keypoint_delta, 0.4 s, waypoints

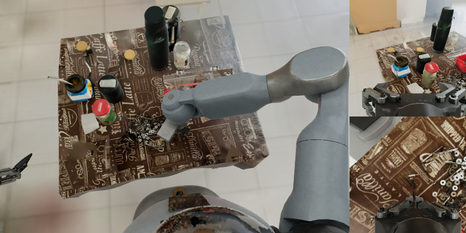R 12 938 246, 1 100 0, -85 1 52, 5. L -441 657 130, 24 59 77, 96 -1 -29, 103. Camera 962, 0 95 32, 100 0 0

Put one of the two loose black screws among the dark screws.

R497438501495499505503499500
